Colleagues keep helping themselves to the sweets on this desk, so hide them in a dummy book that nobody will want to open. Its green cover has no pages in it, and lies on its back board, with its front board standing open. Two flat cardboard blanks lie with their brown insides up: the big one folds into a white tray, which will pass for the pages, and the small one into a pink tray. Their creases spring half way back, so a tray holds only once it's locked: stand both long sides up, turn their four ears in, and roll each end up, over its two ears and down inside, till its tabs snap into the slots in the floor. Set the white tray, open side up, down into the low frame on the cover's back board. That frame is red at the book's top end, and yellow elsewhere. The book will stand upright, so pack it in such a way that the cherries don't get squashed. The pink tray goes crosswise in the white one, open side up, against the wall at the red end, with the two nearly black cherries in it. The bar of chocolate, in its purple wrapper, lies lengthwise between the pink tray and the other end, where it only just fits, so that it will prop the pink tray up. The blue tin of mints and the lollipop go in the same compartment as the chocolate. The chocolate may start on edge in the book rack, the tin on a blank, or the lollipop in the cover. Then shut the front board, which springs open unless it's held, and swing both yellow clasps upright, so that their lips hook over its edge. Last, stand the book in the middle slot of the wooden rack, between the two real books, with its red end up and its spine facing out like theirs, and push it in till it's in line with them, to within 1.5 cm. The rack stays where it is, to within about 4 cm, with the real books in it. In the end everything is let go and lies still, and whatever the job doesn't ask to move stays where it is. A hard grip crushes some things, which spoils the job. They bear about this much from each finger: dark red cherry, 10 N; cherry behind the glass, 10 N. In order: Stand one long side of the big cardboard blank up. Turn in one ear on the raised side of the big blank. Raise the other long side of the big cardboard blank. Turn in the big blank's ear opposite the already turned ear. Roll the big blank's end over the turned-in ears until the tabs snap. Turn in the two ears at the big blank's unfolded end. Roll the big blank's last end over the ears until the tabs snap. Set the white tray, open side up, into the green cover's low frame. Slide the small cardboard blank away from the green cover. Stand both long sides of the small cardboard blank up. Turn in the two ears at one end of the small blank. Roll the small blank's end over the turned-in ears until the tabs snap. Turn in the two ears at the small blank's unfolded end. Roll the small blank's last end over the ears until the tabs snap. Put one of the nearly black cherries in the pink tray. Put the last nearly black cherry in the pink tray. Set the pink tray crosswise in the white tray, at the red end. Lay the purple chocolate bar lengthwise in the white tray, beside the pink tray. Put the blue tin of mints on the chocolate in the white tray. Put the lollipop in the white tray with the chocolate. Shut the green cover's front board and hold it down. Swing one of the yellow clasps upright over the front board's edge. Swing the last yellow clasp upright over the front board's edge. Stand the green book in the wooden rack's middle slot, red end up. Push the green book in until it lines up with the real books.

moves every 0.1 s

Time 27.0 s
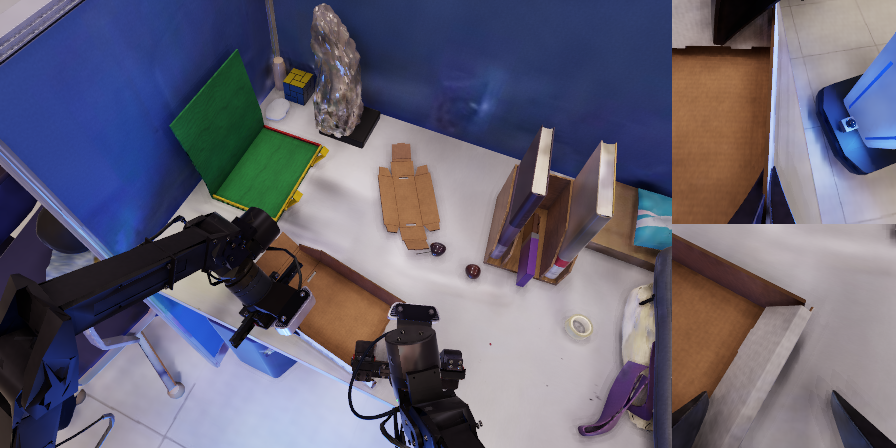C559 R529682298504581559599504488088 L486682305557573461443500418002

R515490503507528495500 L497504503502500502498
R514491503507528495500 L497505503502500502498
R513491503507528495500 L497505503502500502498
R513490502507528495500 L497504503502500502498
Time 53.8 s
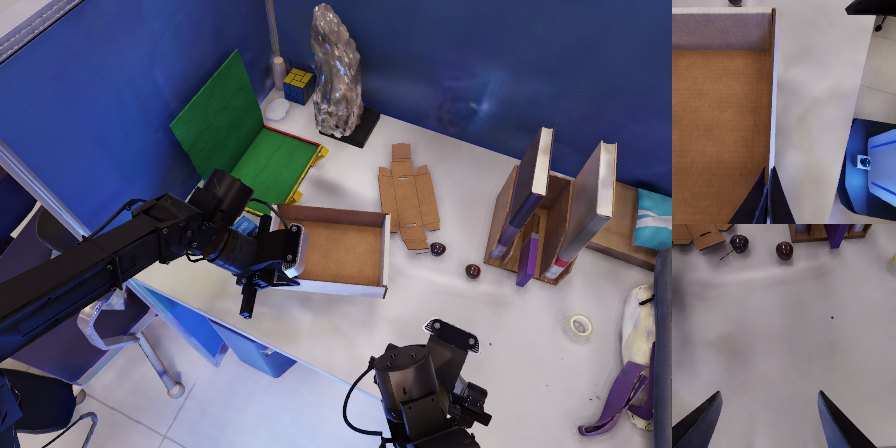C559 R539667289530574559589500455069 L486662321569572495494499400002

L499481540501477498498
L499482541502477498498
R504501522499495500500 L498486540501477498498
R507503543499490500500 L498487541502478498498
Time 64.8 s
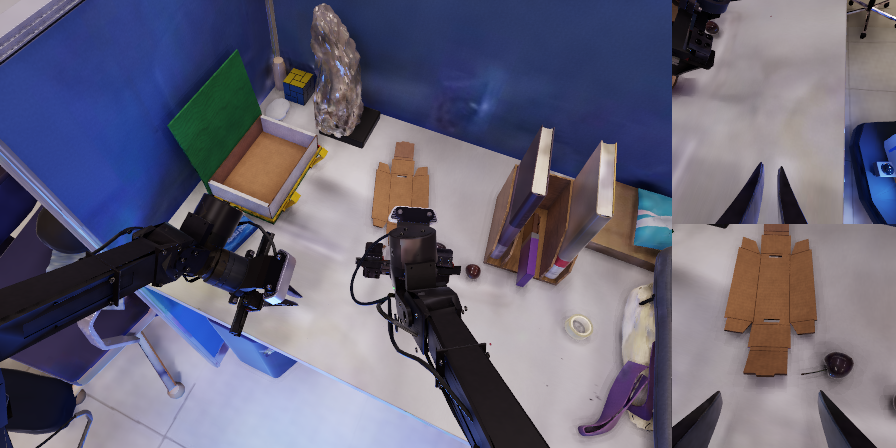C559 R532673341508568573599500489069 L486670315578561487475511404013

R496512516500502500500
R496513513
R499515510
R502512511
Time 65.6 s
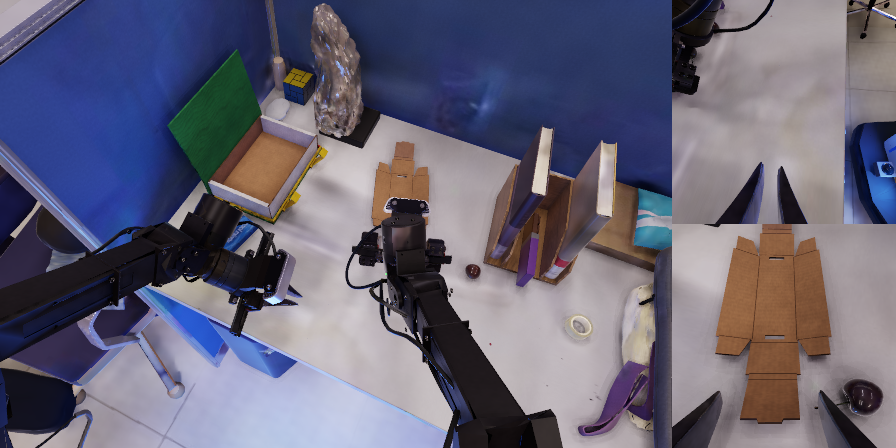C559 R531680349509568573599500487069 L486670315579560487475511404013

R501509506
R501510506
R501508506
R500506504
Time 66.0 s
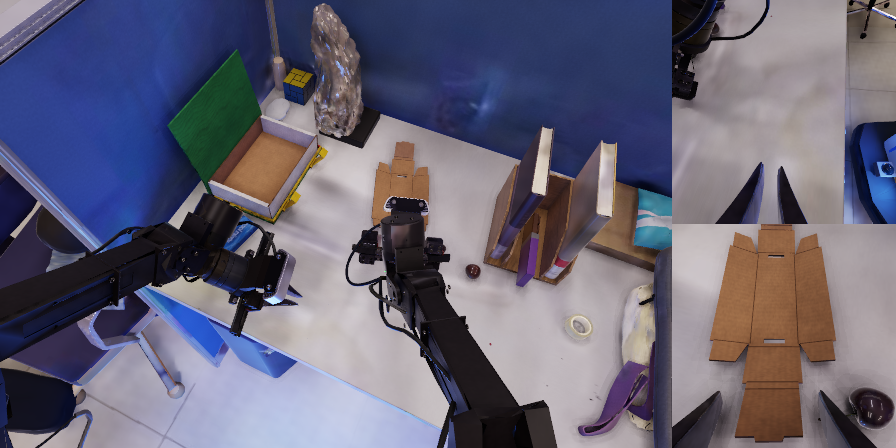C559 R531682351509568572599500487069 L486670315579560487475511404013

R500504502
R499504502
R499504502
R500503501
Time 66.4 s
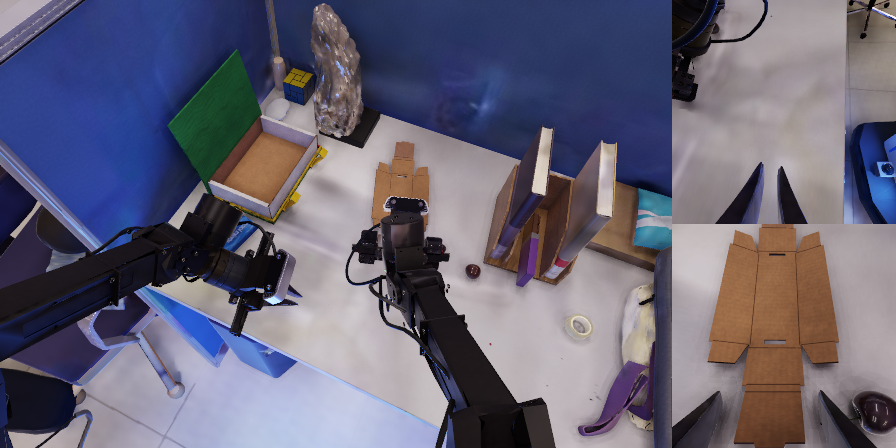C559 R531682351509569572599500488069 L486670315579560487475511404013

hold
hold
hold
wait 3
R500500499500501500460
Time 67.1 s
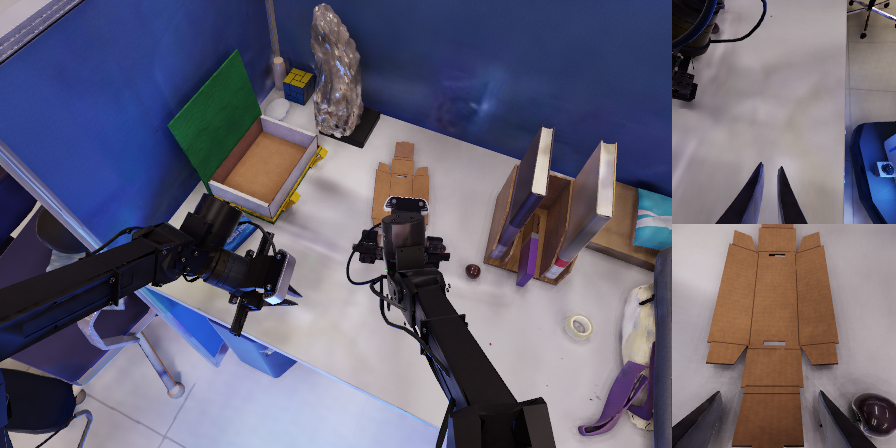C559 R532682351509569572599500488063 L486670315579560487475511404013

R500501499500501500460
R501501499500501500472
R501500499500501500488
R501500499500501500488
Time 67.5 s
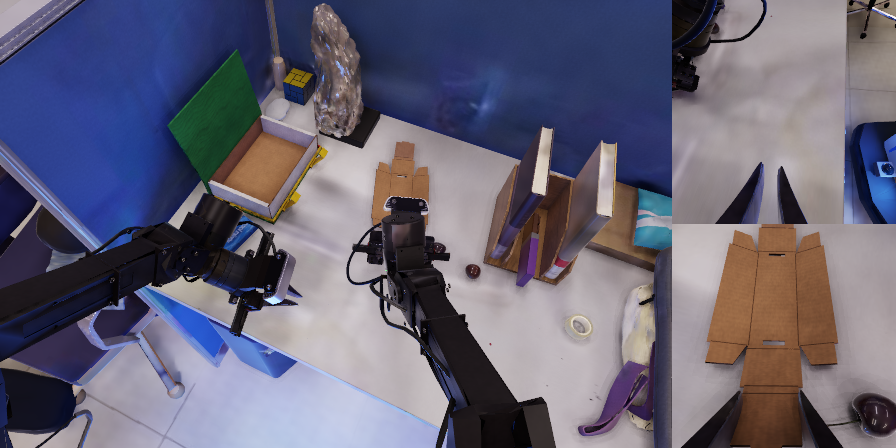C559 R532683351509569572599500488041 L486670315579560487475511404013

R501501500500501500488
R500500500
hold
hold
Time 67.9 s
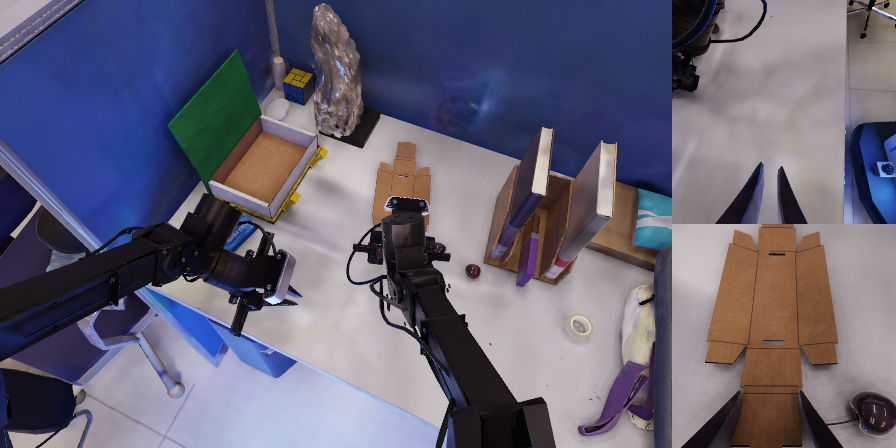C559 R532683351509568572599500487041 L486670315579560487475511404013

hold
R493499490500498500490
R486499480
R479496473501496500490
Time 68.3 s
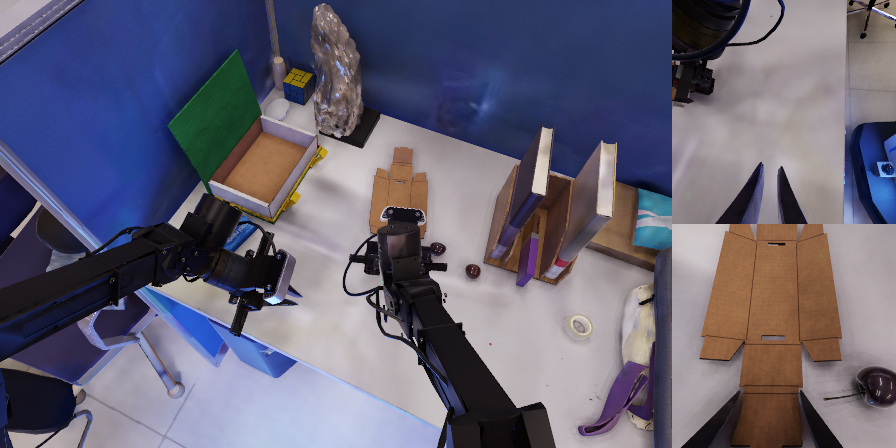C559 R530685347509570571599499488041 L486670315579560487475511404013

R476493472502495500490
R480493471502493500490
R485494471502491500490
R494494478502487501490
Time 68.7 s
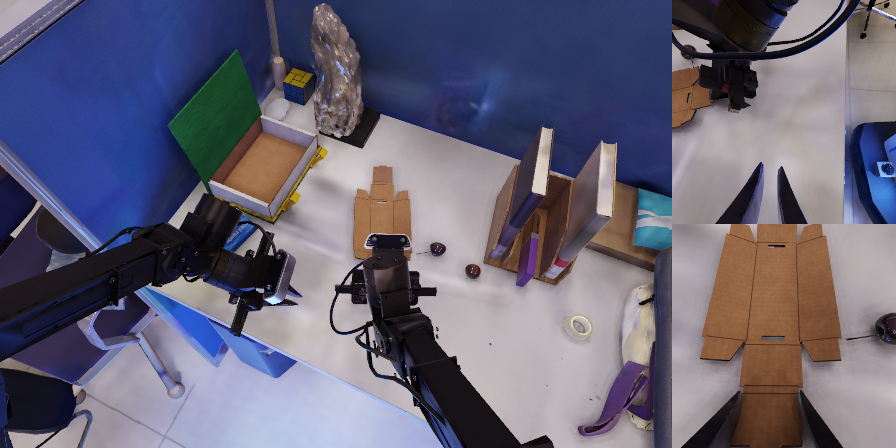C559 R523684333502570571600500498041 L486670315579560487475511404013

R501494484503483501490
R505494487503482500490
R506494488502482499490
R504495488502481500490
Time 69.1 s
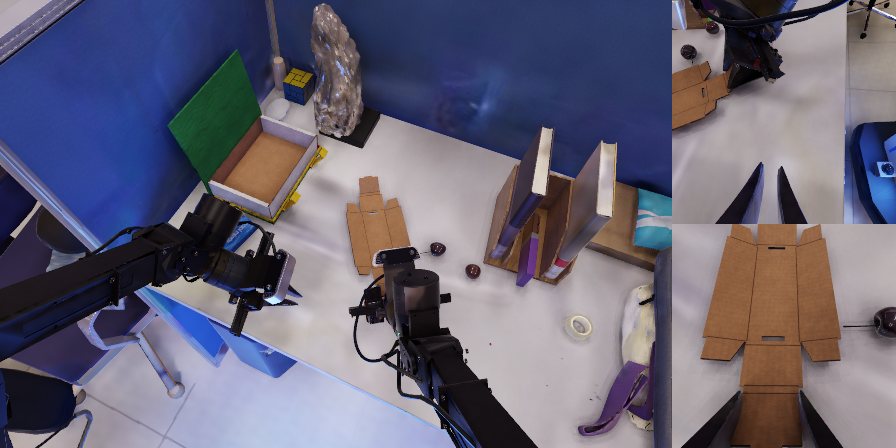C559 R526684327488569571599500517041 L486670315579560487475511404013

R503496486502480500490
R503496485502480500490
R504495486502480500490
R503496486501480500490
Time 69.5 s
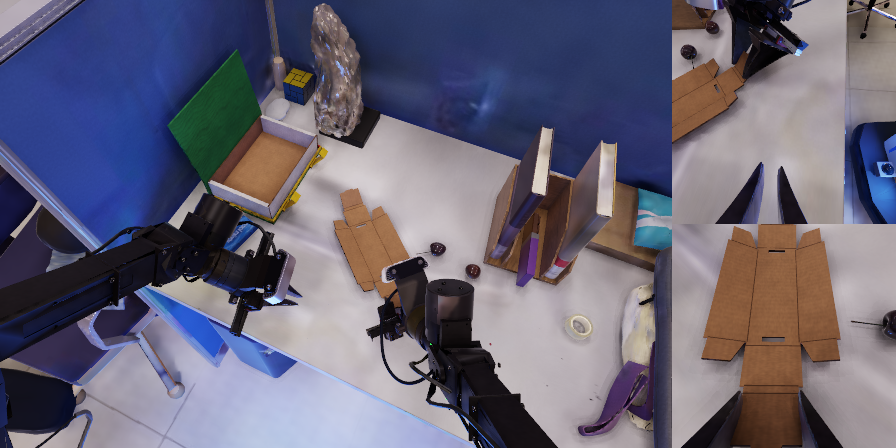C559 R529683321472569567592500538041 L486670315579560487475511404013

R503498485500480500490
R502499485500480500490
R501499486501480500490
R500498487501480500490
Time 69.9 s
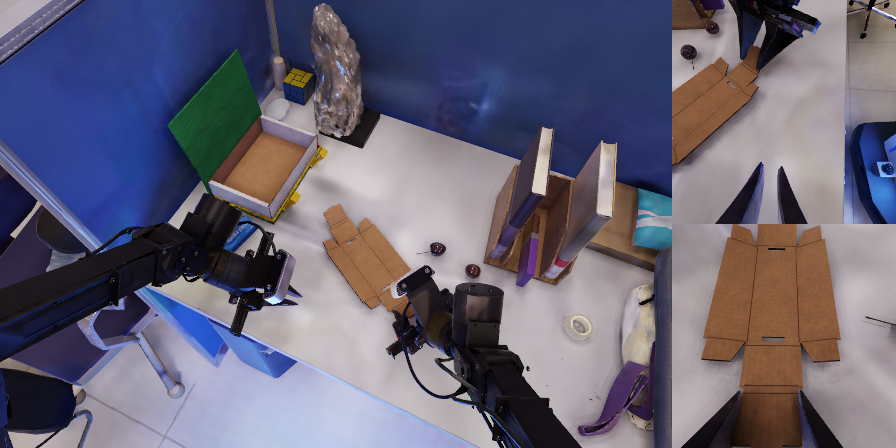C559 R531684317459569559582500557041 L486670315579560487475511404013

R499496489501480500490
R499497490500480501490
R499500488500480501490
R499501487499480501490
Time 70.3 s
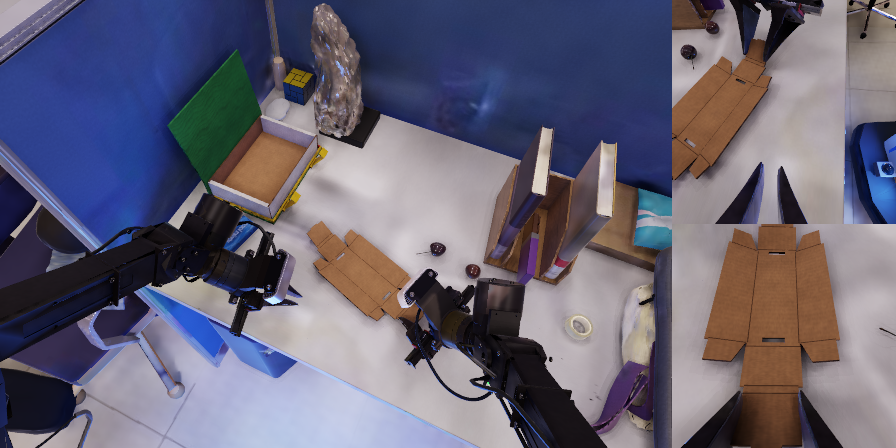C559 R533683314447569549567499574041 L486670315579560487475511404013

R499501487499480501490
R499500488500480502490
R498500487500480502490
R497500488499480502490
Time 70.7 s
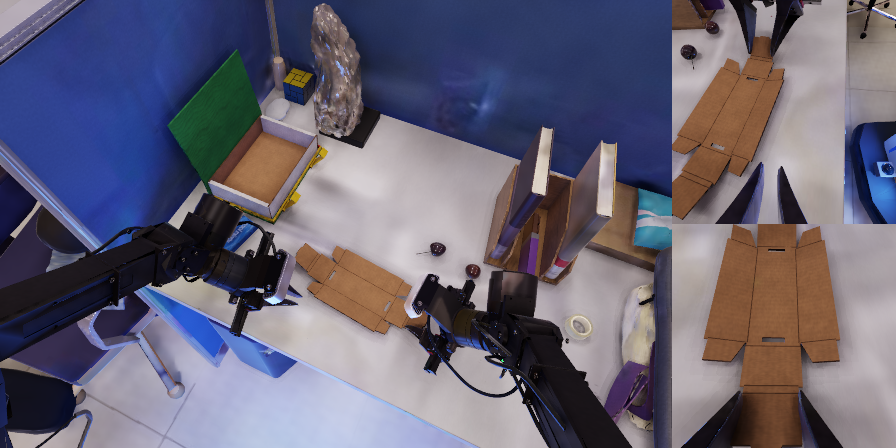C559 R535683311438570536549498587041 L486670315579560487475511404013

R496499488499480502490
R496499488499482503490
R495499489499484503490
R495499491499489503490
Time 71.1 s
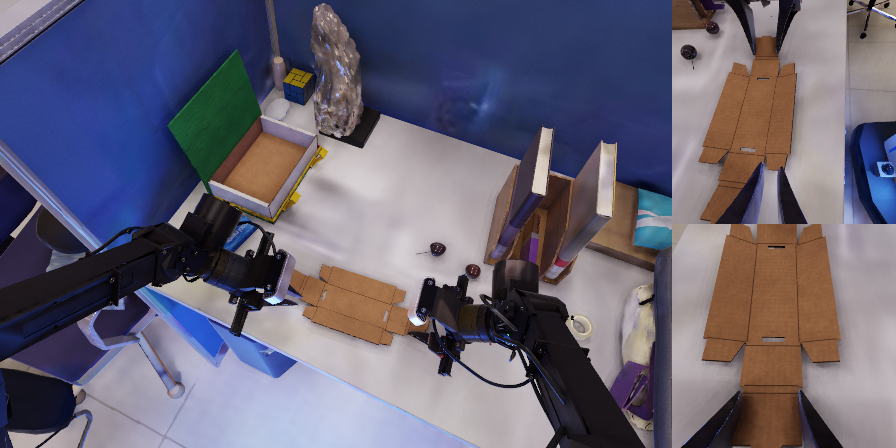C559 R535684309433571523531499595041 L486670315579560487475511404013

R495498493499492504490
R496498495500495504490
R496497496500497504490
R496497497499499503490
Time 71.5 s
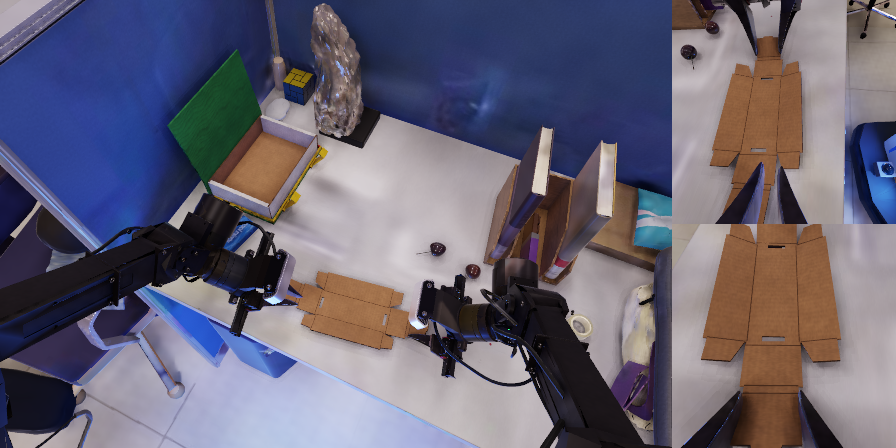C559 R535684308432570520526498596041 L486670315579560487475511404013

R496497497499499503490
R497497497499499503490
R497497498499500503490
R498498499
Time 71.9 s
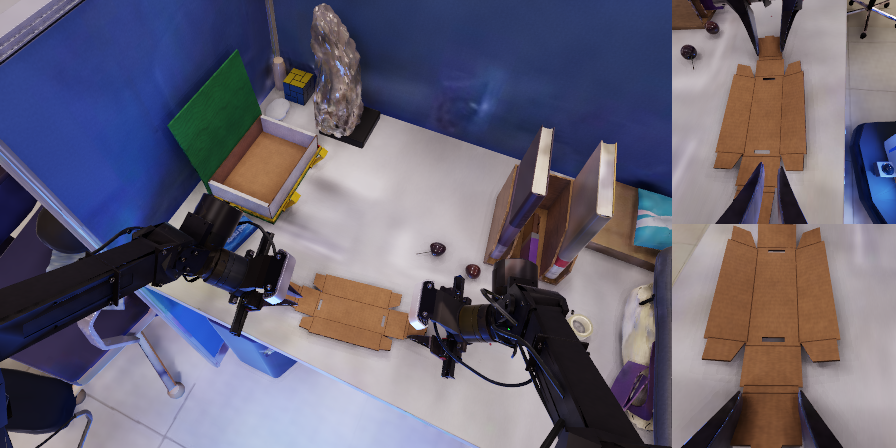C559 R534683307430569519526500597041 L486670315579560487475511404013

hold
hold
hold
L510510498500500500540
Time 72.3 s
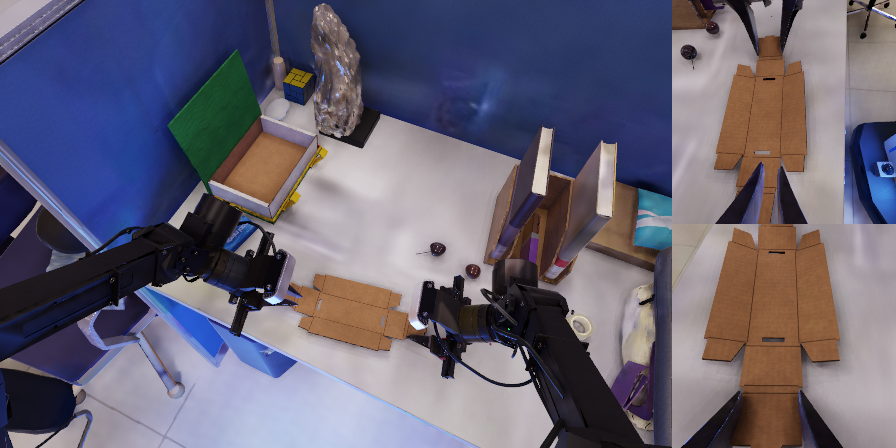C559 R534683307430569519526500597041 L486670315579560487475512404019

L519520496500500500540
L524529495500500501540
L522532497500499501540
L513529503503498501529
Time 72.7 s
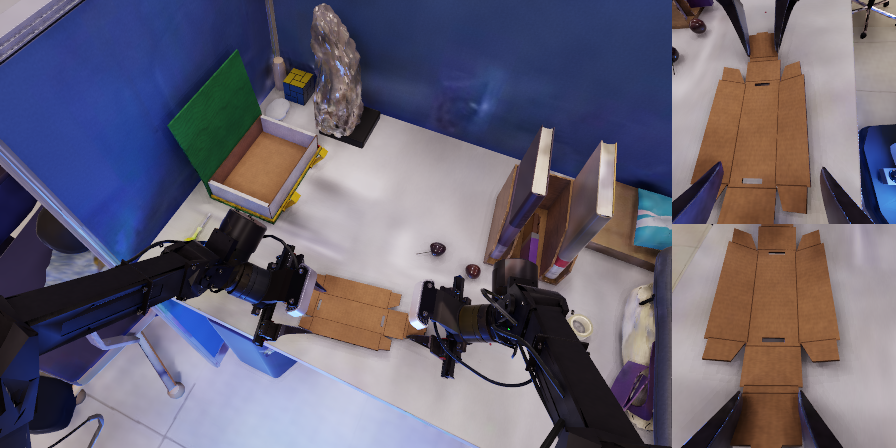C559 R534683307430568519526500597041 L494678313579559486474512404078

L506527506505498500514
L503516512504499500500
L504507516
L504499517498499502500
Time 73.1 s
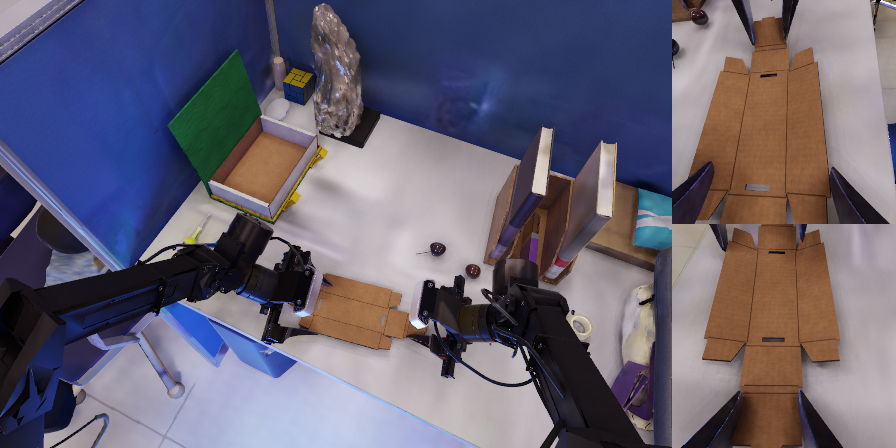C559 R534683307430568519527500596041 L496683316580559488474516405087

L503497515495499503500
R498501498 L502497515493499503500
R497501498 L502498518493499503500
R497501498 L502500519493498504500
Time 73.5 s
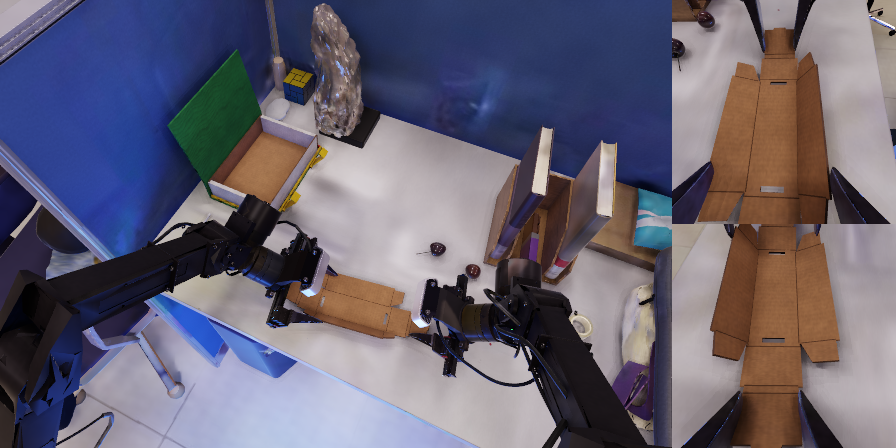C559 R535683308430568520527500596041 L498680321579559481473505404087

R497501498 L501503519494498505500
R499500498 L499508512490499506500
R500500500 L498511505485499507500
L497513501483499507500
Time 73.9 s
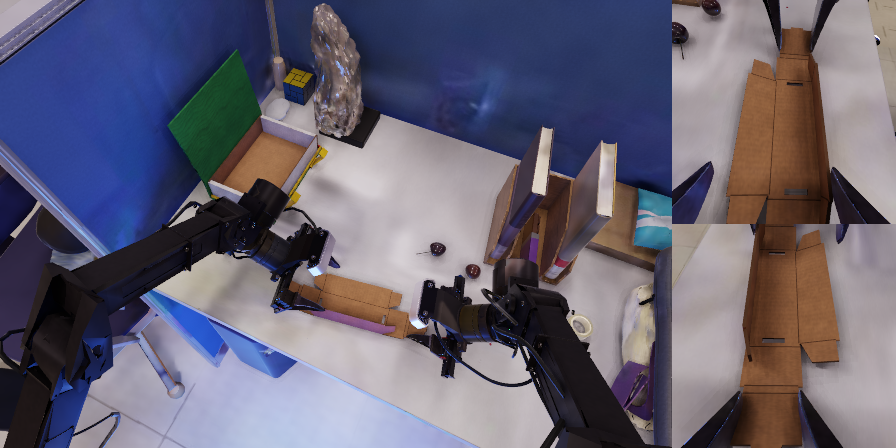C559 R534683308430569519527500596041 L499680324576559474473493404087

L497513500483499507500
L495511495492499504500
L494509489502499502500
L495506490510499499500
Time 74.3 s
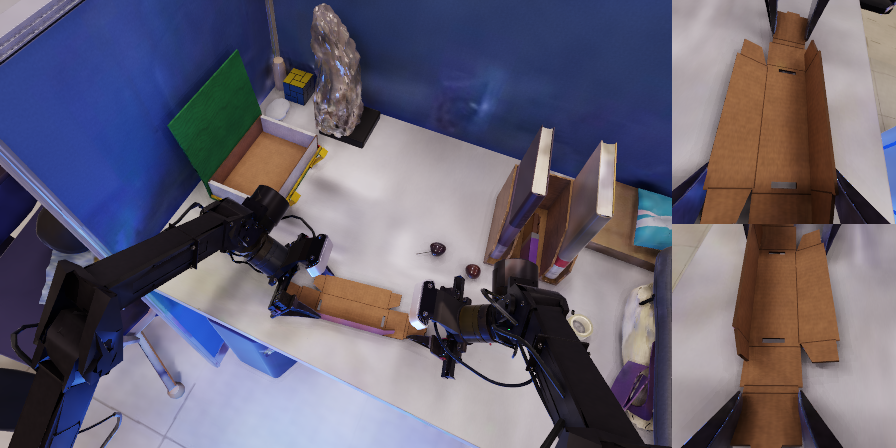C559 R534683307430569518526501597041 L497684321574559468475481405087

L498501494514499497500
R502500502 L500501497510500498500
R502500503 L501503497508500498500
R502500503 L500506495508500498500
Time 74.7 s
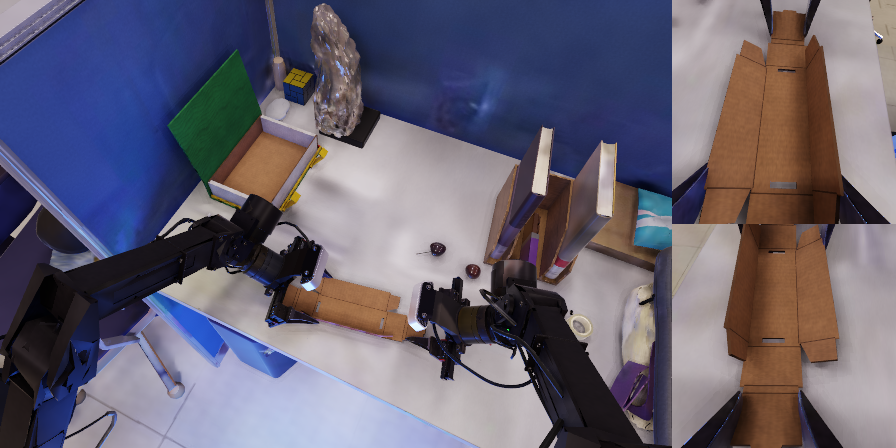C559 R533683306429568518525501597041 L496685320577560477475495403087

R502499503 L500505496507500498500
R502499503 L500507496503500499500
R502499503 L500509496500501499500
R502499502 L499510496
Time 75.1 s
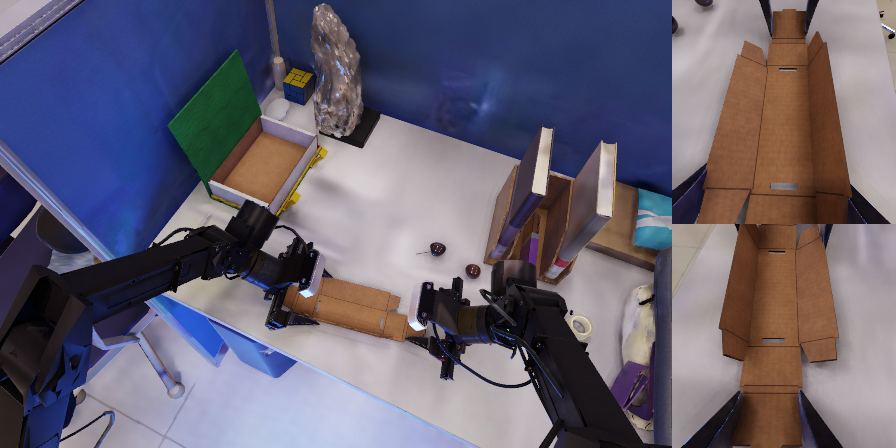C559 R533683307429568518526501597041 L496685320579559481475502403087

R502499502 L499509495
L499508494497501500500
L499508494497500501500
L498508494496500501500
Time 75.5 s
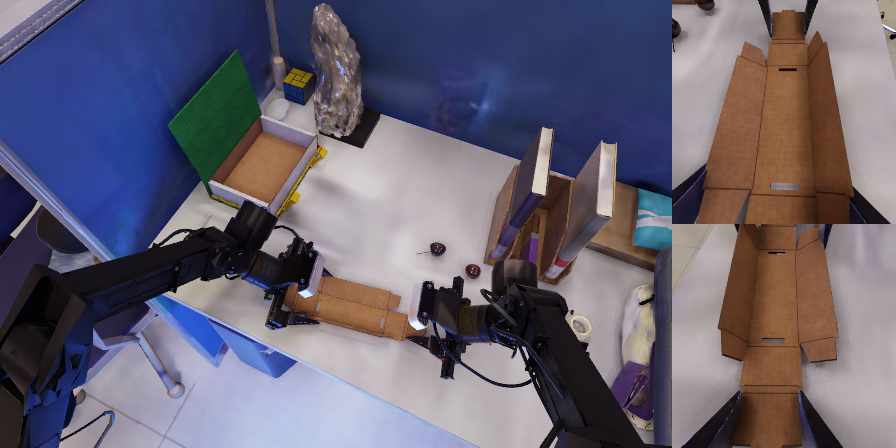C559 R533683307429568518526501597041 L497686321580557482475504403088

L498508494496500502500
L498507493496501502500
L498507494496501502500
L498506494497500502500
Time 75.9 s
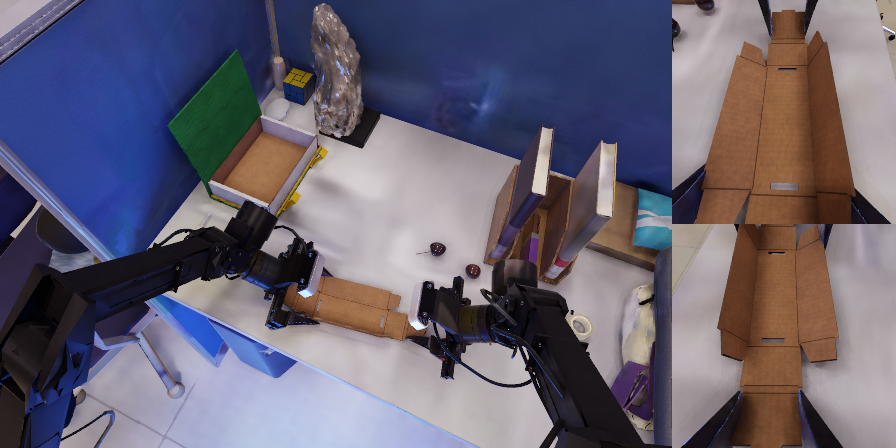C559 R533683307429568518526501597041 L497686321580557481475503403088

L498506494497500502500
L499505495498500502500
L499503496
L499503496
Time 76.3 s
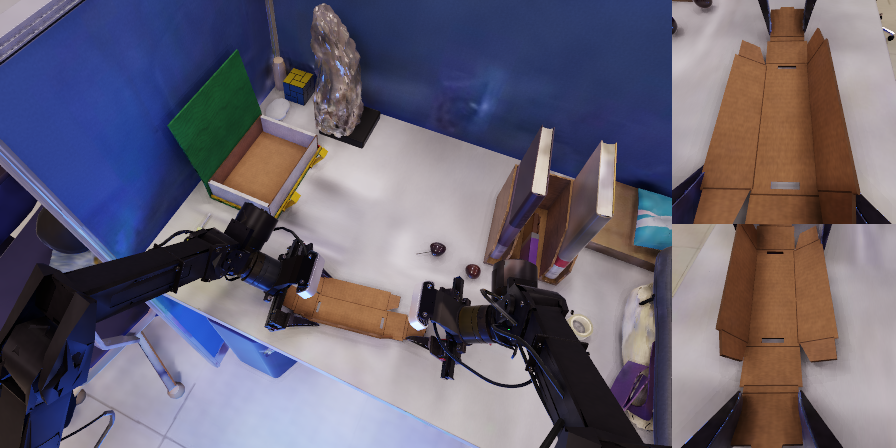C559 R533683307429568518526501597041 L496687320580557481475502403088

R500500501501500500524 L499503496498500502460
R500501501501500500524 L499503496498500502460
R498501498500499500516 L500504500500500502461
R495501494 L500504504503499502473
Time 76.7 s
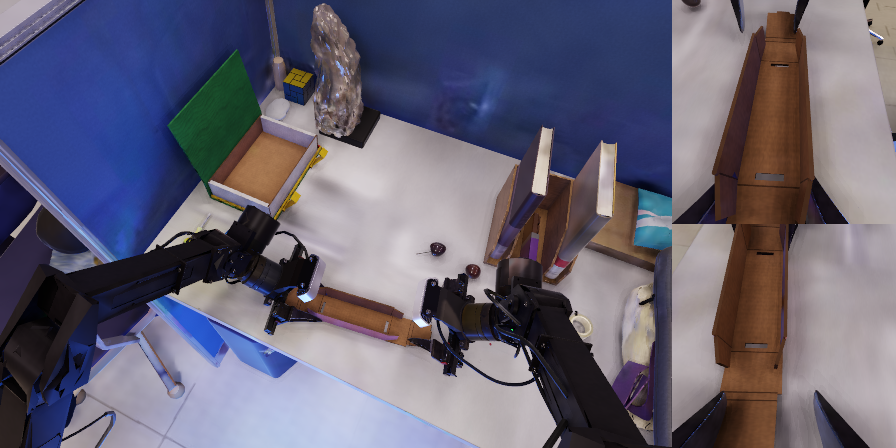C559 R535683309430568521528498596063 L497687317579556477473498404050

R495501494 L499503507503498501490
R497501495 L499503507503498501491
R499501497 L498502506502498501491
L498502506502498502490
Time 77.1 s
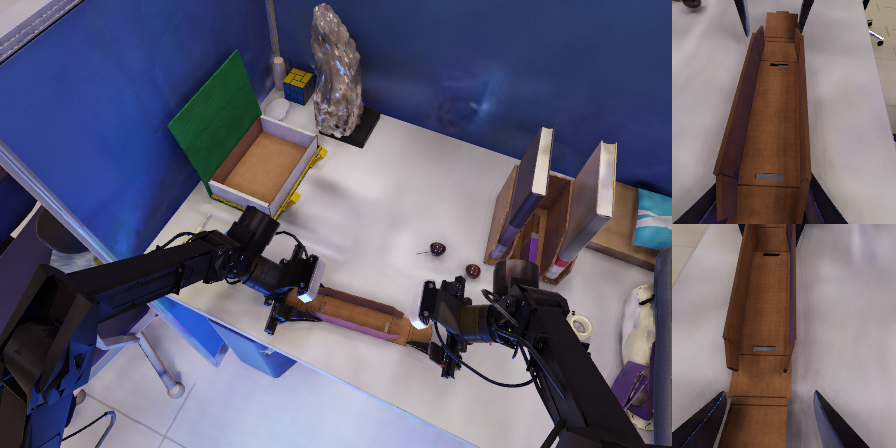C559 R534683307430568519527500596063 L497687318580556477473498404049

L498502506502498502490
L498502506502498502490
L498502506502498502490
L499502505502499502490
R495496501499500498500 L499502505502499502490
R492493503499500496500 L498502505
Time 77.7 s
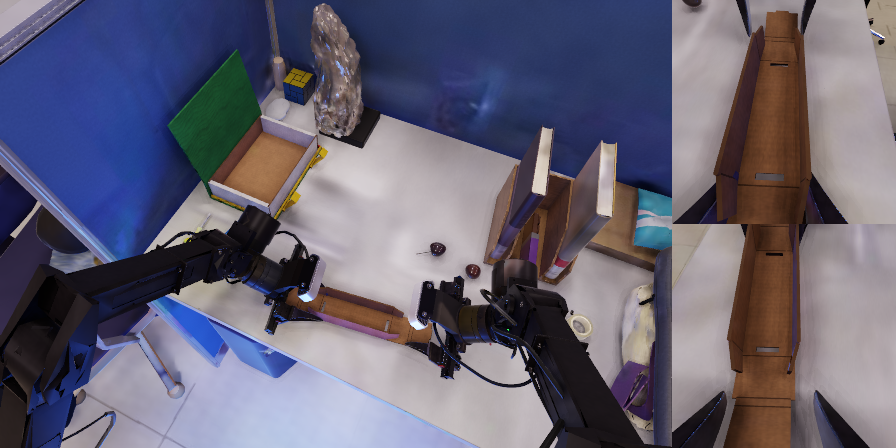C559 R533683307430569518526500597063 L497687318579557477473498404049

R491492504499500495500 L498502504
R495493504499501496500 L499502504
R496496503498502496500 L500501503
R495497503498502496500 L500501502
